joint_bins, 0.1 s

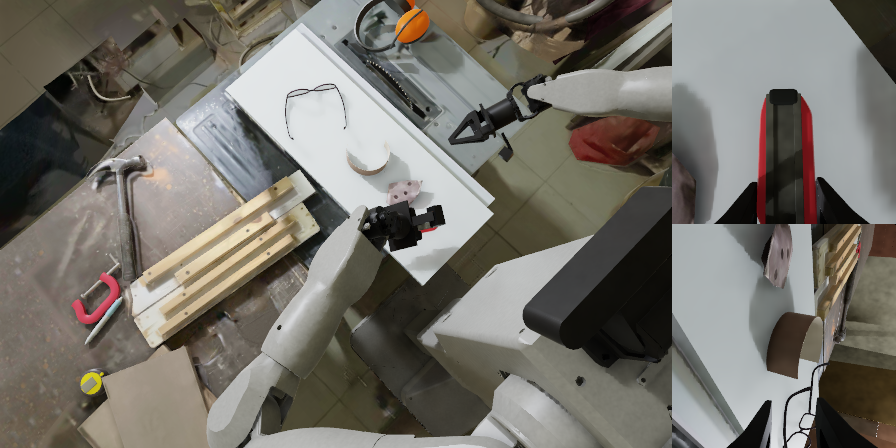R joints 19 -76 22 107 58 35 -20, 386 -285 122, 30 86 -41, 13 39 91, 22. L joints 44 39 -85 -113 4 29 55, 297 -72 93, -30 -49 -82, -84 54 -1, 29. Camera 280 203 1152, 14 -13 -98, -68 -73 0

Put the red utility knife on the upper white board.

129 128 128 128 127 126 127 67 124 126 129 126 129 137 122 0
